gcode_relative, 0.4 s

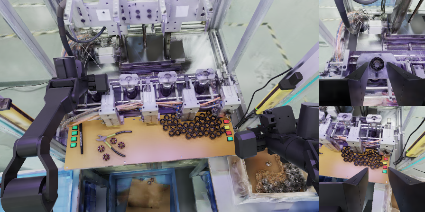R 320 -261 310, 64 9 -77, 13 -99 0, 29. L 610 252 182, 72 0 -70, 0 -100 0, 28. Camera 149 22 832, 45 -5 -89, -9 -100 1

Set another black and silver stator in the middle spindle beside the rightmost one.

T1 G91 G1 X0.0 Y0.0 Z0.0 A0.0 B0.0 C0.0 S31.3
T2 G91 G1 X-12.7 Y-1.0 Z19.7 A0.2 B3.2 C-0.1 S31.4
